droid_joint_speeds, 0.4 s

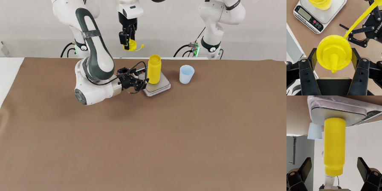R joints 4 22 13 -111 55 90 41, 395 -42 139, -63 69 -34, -73 -68 -3, 88. L joints -23 8 -43 -94 10 101 -134, 327 -100 274, 5 2 -100, 93 -35 4, 62. Camera 1063 -51 882, -59 1 -81, 1 100 1

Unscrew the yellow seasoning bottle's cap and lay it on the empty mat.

[-0.15, 0.03, -0.10, 0.15, -0.12, -0.25, -0.03, 0.00, -0.20, 0.31, 0.04, 0.10, 0.21, 0.13, -0.18, 0.75]
